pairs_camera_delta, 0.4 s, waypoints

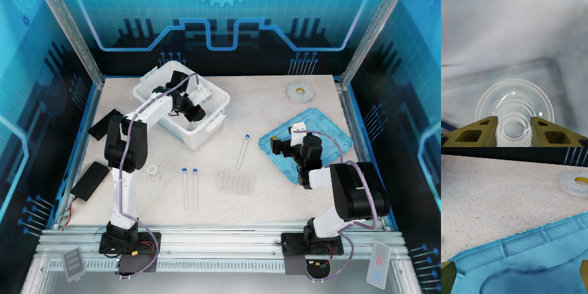R 257 -42 1025, -20 -59 78, 97 -21 8, 93. L -84 -139 1083, 46 12 88, 60 69 -40, 22. Camera 953, 0 -50 -87

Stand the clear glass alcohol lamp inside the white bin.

R: position x=+0 y=+0 z=+0 rotation rx=+0.0 ry=+0.0 rz=+0.0 | L: position x=+2 y=+0 z=+2 rotation rx=+0.1 ry=+0.7 rz=-0.1 grip=-17
